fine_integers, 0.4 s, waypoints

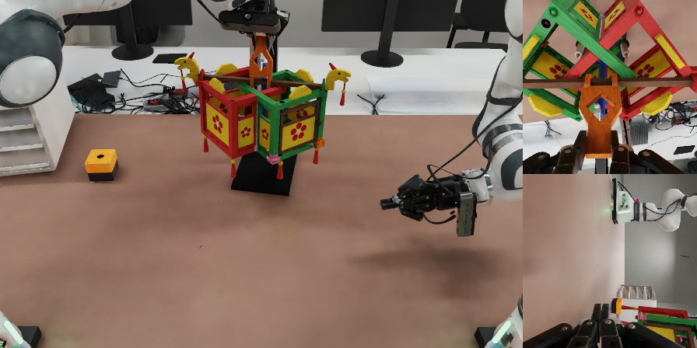R 311 -300 142, -4 98 -20, -1 20 98, 1. L 545 -7 446, 50 -8 -86, 16 99 0, 25. Camera -502 0 817, 81 -1 -59, 0 -100 1
31134,-30029,14202,505,-24232,-19687,55,54541,-736,44641,2152,26018,-599,2548

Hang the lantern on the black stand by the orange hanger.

31131,-30030,14206,514,-24230,-19680,0,55314,-1162,44441,2287,25955,-499,27
